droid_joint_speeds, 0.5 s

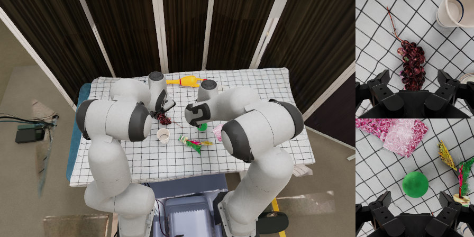R joints 41 8 -23 -145 6 152 88, 442 -111 95, 0 0 -100, -86 51 0, 85. L joints -10 17 -4 -132 2 148 81, 509 121 79, -1 1 -100, -62 78 1, 85. Camera -145 27 1184, 49 0 -87, -3 -100 -2

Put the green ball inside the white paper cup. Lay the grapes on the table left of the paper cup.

[-0.02, 0.20, 0.06, 0.01, 0.22, 0.17, -0.16, 0.00, -0.01, 0.17, 0.01, 0.02, 0.03, 0.15, -0.03, 0.00]
